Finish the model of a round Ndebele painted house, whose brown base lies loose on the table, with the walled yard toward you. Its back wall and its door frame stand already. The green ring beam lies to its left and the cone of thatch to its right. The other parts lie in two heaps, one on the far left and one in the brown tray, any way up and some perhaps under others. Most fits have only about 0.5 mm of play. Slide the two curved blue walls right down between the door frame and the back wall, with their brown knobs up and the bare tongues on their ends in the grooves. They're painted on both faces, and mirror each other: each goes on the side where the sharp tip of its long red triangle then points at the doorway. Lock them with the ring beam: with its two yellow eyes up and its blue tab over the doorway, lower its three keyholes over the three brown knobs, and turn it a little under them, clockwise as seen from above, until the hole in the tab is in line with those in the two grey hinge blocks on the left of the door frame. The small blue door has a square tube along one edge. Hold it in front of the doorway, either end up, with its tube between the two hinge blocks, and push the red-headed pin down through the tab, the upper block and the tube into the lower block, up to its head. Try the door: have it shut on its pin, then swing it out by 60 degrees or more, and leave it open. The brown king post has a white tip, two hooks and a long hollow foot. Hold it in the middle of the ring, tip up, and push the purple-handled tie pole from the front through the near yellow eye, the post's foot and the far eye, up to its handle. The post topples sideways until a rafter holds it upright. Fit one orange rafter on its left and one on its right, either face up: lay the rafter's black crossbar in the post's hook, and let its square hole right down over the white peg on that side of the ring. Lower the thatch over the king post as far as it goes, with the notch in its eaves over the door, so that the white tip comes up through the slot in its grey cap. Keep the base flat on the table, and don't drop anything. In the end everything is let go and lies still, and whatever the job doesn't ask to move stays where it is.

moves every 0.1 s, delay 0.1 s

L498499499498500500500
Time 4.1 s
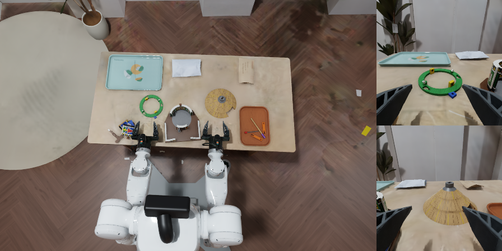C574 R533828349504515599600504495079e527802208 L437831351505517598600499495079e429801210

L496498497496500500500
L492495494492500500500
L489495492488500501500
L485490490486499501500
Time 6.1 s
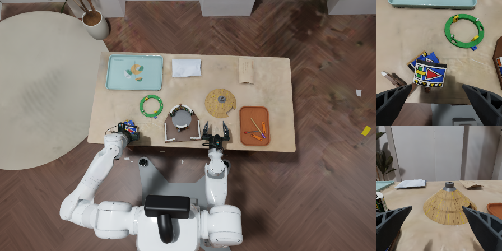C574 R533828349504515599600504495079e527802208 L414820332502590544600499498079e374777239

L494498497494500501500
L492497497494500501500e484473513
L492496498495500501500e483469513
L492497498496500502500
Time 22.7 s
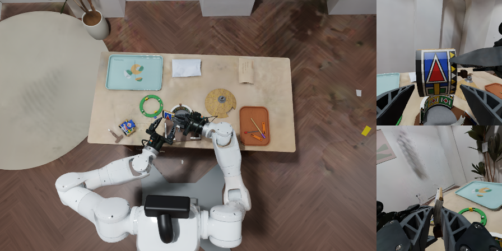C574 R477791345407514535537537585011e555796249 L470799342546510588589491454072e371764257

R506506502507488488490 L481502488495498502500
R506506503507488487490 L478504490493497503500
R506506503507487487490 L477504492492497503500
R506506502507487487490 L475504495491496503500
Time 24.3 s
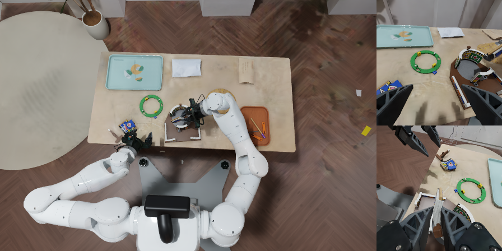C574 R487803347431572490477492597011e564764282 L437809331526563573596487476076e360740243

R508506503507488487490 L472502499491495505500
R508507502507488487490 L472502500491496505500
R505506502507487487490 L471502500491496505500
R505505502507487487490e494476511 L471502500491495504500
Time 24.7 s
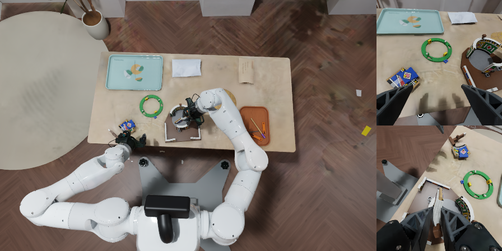C574 R491806348448585487458488590011e562756287 L428812329519575563598490483076e359737241

R505505502507488488490e496473510 L472502499490495504500
R509506503507488486490 L471502499491496505500
R508506502507487487490 L472502500491496505500
R505505501507487488490 L471503499490495505500
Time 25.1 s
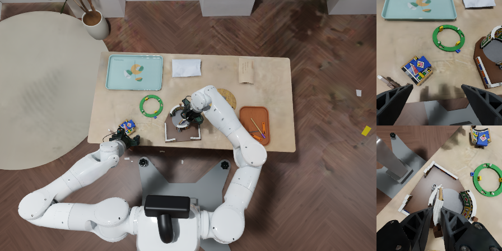C574 R494809349469595489438489578011e559747291 L417815327511586550599493490076e359736240

R506505501506488488490e494479506 L475501500492496504500
R502503500504492492490e496478505 L485499501495497502500
R505502502504493492490 L487500501496498502500
R505503501504492492490 L487501500495498502500
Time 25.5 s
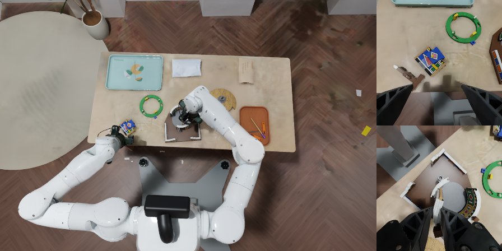C574 R496810349482598492429493570011e556741293 L411816326506591542600496494076e359736241

R502503500504492493490 L486500500496498502500
R502502500503495495490e497482503 L491499502498499502500
R502501500502496496490e496478503 L492499501498498502500
R506501502503495493490 L492499501497498501500
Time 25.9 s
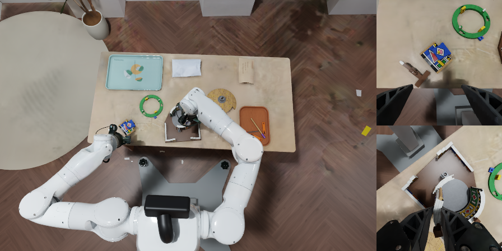C574 R497812350490599495422495563011e555738294 L407817325503593536600498496076e359736242

R503502501503494494490 L491499501497499502500
R500501499502495496490 L492499502
R501501500502497497490e496486501 L494499501499499501500
R502501500502497496490e495483502 L493499500498499501500
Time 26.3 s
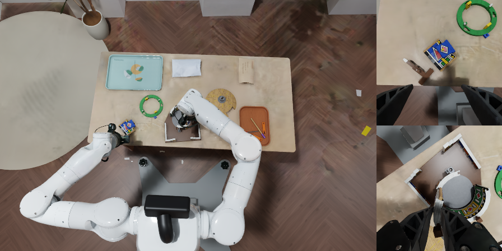C574 R497813350497600499418498558011e553733295 L404817325501595532600499498076e360737243

R504500501502497496490 L495499501
L497498502
L498498502
L498498502
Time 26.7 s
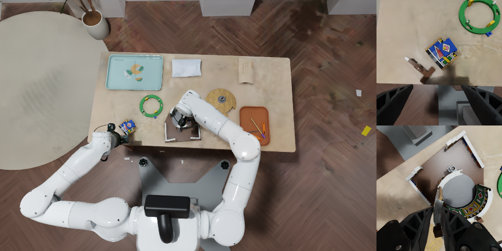C574 R498813350500600500417500556011e552730295 L403817325501595531600500498076e360737243

L498498502
L498498502
L498498501
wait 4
R500501500
R501502500499500501490
R502504500
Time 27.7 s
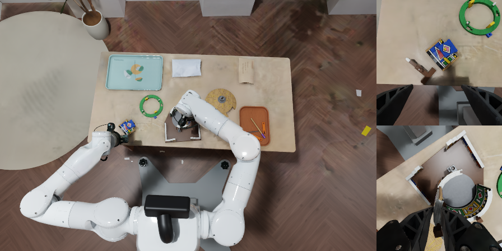C574 R498813350500600500416500555011e552730295 L403817325501595531600500498076e360737243

R502505500e499493500
R502503500e499492500
R503500502
hold
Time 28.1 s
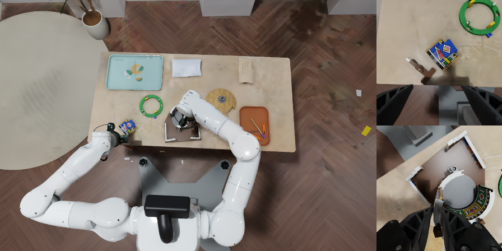C574 R499814350500600500417500555011e552729295 L403817325501595531600500498076e360737243

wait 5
R500501500
R500502500
R500503499e497493500
R500504499e497492500
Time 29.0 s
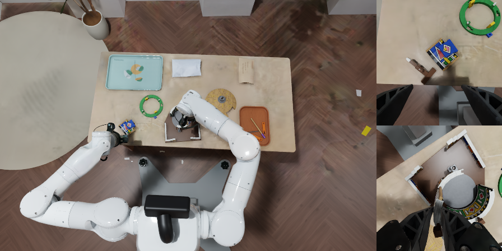C574 R499815350499600499417499556011e551728295 L403817325501595531600500498076e360737243

R502504500
R501505500
R501505500
R501504500
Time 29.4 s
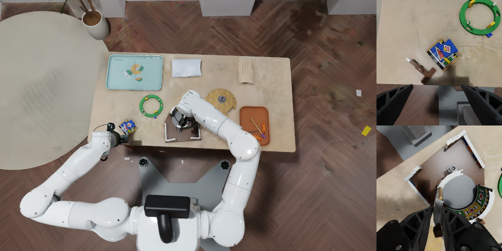C574 R499815350499600500417499555011e551727295 L403817325501595531600500498076e360737243

R501504500
R502504500
R502504499
R501504499
R501504500
R502504500
R502504499
R501504499
R501504500
R502504500
R502504499
R501503499
R501502500
R502500500
R502497499
R501496500
R501496500
R501497501e498492500
R501498500e498492500
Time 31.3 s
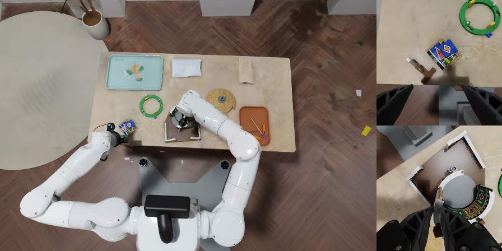C574 R499814350499600499417500555011e551726295 L403817325501595531600500498076e360737243

R502499501
hold
hold
hold
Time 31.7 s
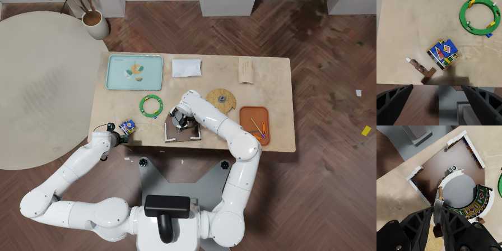C574 R499814350500600500417500555011e550724295 L403817325501595531600500498076e360737243

hold
R500500501501499500490
R500501501502499500490
R501502501
R501501501
R501501501
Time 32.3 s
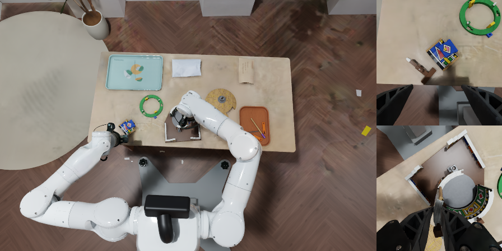C574 R499814350500600501416499555011e551724295 L403817325501595531600500498076e360737243

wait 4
R501501500
R501501500
R500502499
R500503499
R500504500
R500504500
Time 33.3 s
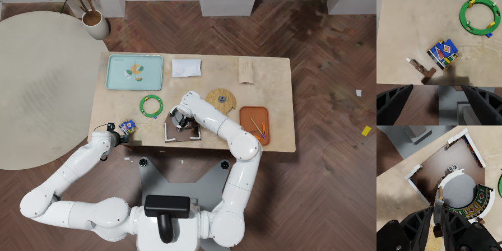C574 R499815350499600501416499554011e551724295 L403817325501595531600500498076e360737243

R500505500e497497501
R500504500e497497501
R502502502
R502502502
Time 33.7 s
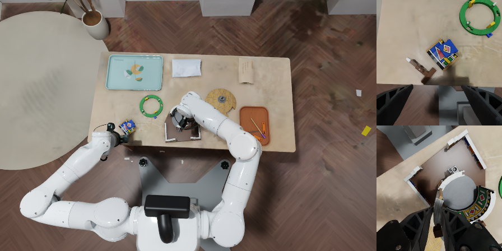C574 R499815350499600501416499554011e550724295 L403817325501595531600500498076e360737243

R502502502
R502502502
R502502502
R502502502
R502502502
R502502502
R502501502
R502501502
R502502502
R502502502
R502506502501500499508
R502510502
R502518501
R500500500500500500500
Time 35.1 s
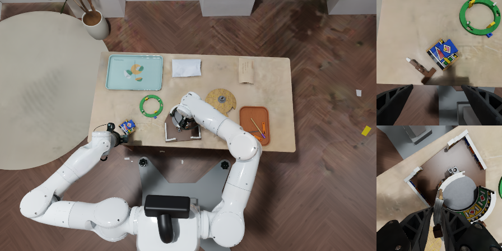C574 R499817350499600502416498554011e550724295 L403817325501595531600500498076e360737243

R500500500
R499497503
R500501503
hold
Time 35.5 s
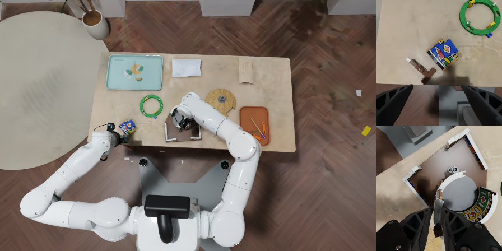C574 R499817350499600501416499554011e550725295 L403817325501595531600500498076e360737243

hold
R501499503500501501500
R502498504498502501500
R502498503
R500499502
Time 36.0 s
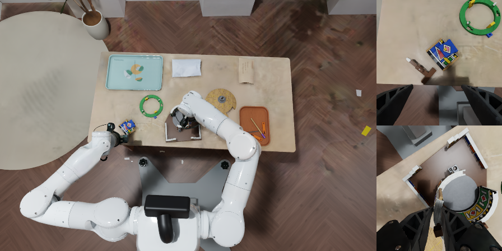C574 R500817350499600499416499555011e550725296 L403817325501595531600500498076e360737243

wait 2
R499501501
R499502501
R499505500
R499508500
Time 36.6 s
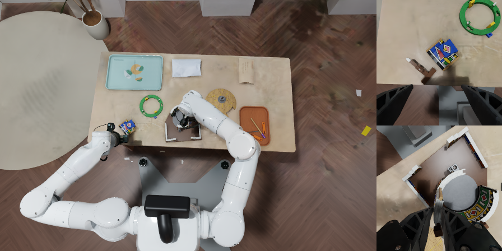C574 R499818351499600499417499555011e549726296 L403817325501595531600500498076e360737243

R500511500
R500513500
R499516499
R499517498
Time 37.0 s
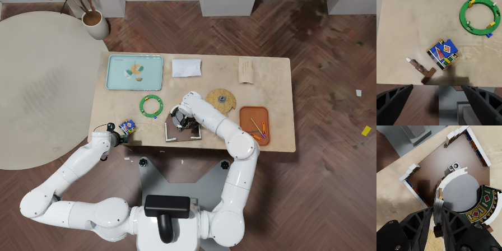C574 R500822351499600500417499555011e549727296 L403817325501595531600500498076e360737243

R499510498
R499509498
R499510499
R499510499
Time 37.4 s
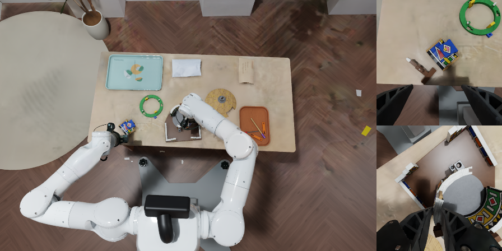C574 R500826351499600500417499555011e548730296 L403817325501595531600500498076e360737243

R499508499
R499508499
R499508499
R499507499
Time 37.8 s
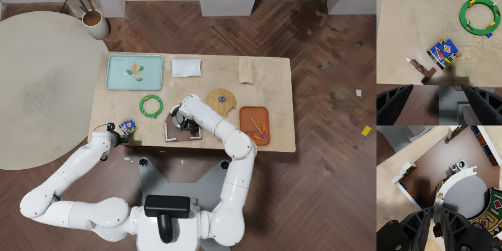C574 R500829351499600499417499555011e547732297 L403817325501595531600500498076e360737243

R499506499
R499504499
R499502499
hold
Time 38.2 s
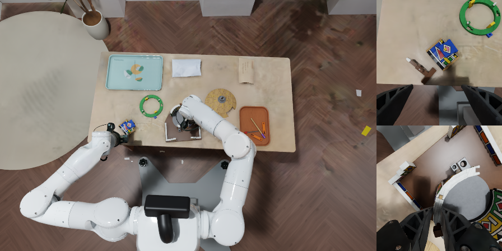C574 R500831351499600499417499555011e547733297 L403817325501595531600500498076e360737243

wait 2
R499501499500499500514 L501501501500499500500
L501502502
R501500499 L503503504501497501500
R501499500500500500495 L505504505501496501500
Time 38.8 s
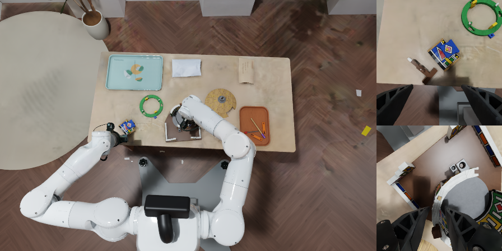C574 R499831351498600499416499555024e547732297 L402817326498595532600502501076e360738244

R501494500 L508506506501496501490
R501490500500500500504 L508508508501494502490
R502484501500502502505 L509509508501493503485
R502481501500504503500 L509510509502493503490
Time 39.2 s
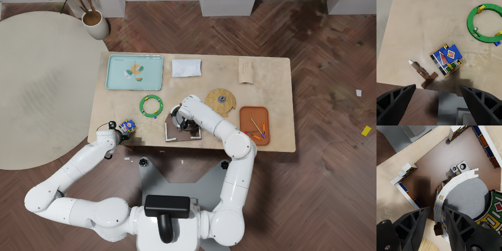C574 R499828350497600499417499555024e549731296 L404819329491594534599505511063e362742249

R505481502500507505500 L510510510502492503486
R506483501500510508500 L509510510501492503490
R509487501499513510500 L510510510501493502486
R509489501499514511500 L509510510502492503491
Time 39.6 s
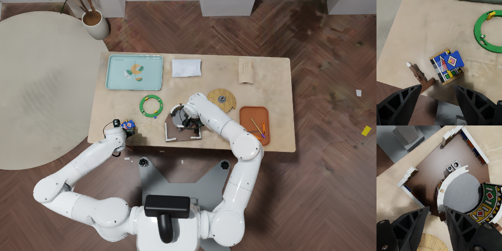C574 R502822350487599499426491566024e556729294 L406823334483592535597510523045e365748256

R510491501499515511500 L509509510502492503487
R510491500498515511500 L510510510502493503491
R510492499498515511500 L508510510502492503488
R510492500499515511500 L509510509501492503493
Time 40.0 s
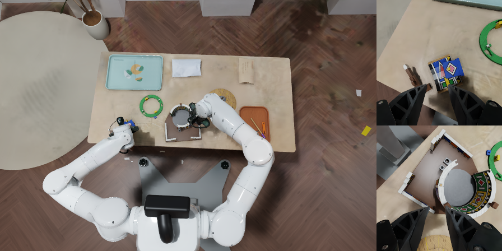C574 R506819350472596501444483581024e566730288 L408826338473590536592514536029e370754263

R510492499499514511500 L509510510501492503493
R510492499499514512500e525510482 L509509511502492503500e515505522
R510492500498515512500e524511481 L508508510502493503500e514501521
R510492499498515512500 L507506510502494503500
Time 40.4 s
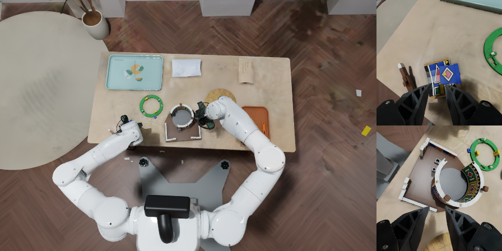C574 R510816350457590507466477591024e576732281 L410829342465587534587517547022e375758270

R509491500499515511500 L507505508502495503500
R510492499499515511500 L506505506501496502500
R510491499498514511500 L505504504e507495512
R511492499498515511500 L504502503500498501500e505491511
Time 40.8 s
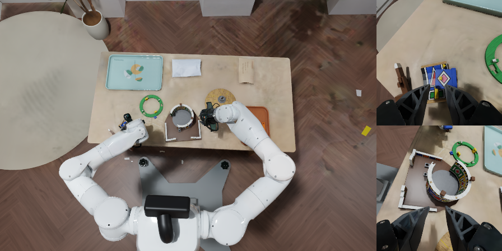C574 R513813350446583514488475596024e583735274 L411831344460586533583519552022e379759274

R511492501499515511500 L503500503
R511493499498514511500 L504500502
R511492499498515511500 L503501500
R511491500499515511500 L504501500e500490505
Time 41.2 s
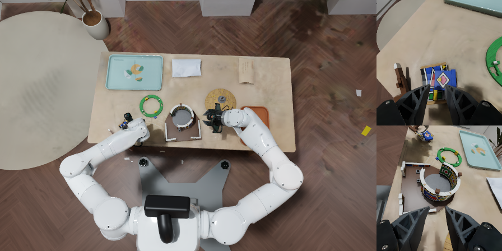C574 R517810350438574525513478597024e590737266 L411831345459585532582520554022e380757277

R511492499499515511500 L504501500e500487506
R511492499498515511500 L502498502
R511493498498514511500 L502500500
R511492499499514511500
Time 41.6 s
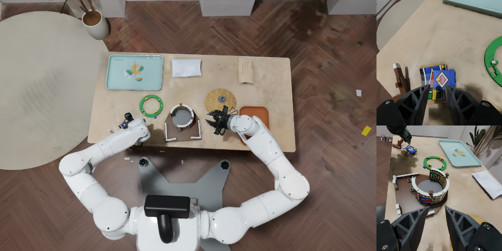C574 R521806350433564538537484592024e594738258 L412831345459585532582519554022e380754278

R507496499499508506500 Le500487505
R506496499499507505500 Le500485506
R506493501499509507500 L499498502
R508495500499509506500
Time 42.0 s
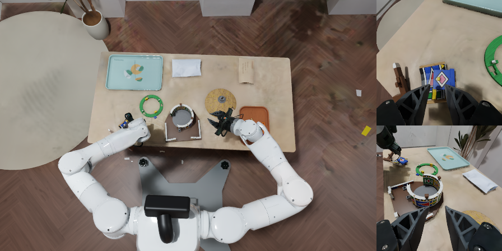C574 R525804349433556548553492584024e597739251 L412831345459585532582519553022e380751280

R507495500500509506500e504505487
R506495499500509506500e504504486 Le500487505
R505496499499507505500 Le500485505
R503496499499504504500 L498498501
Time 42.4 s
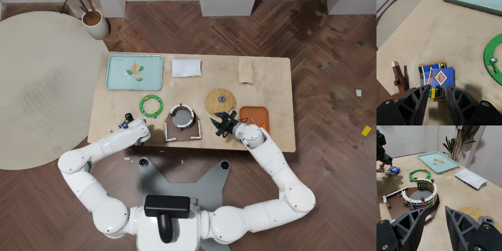C574 R527802349434552555563497578024e598740247 L412831345459585532582519553022e380750280

R504496500500504504500
R503498501500503502500
hold
hold
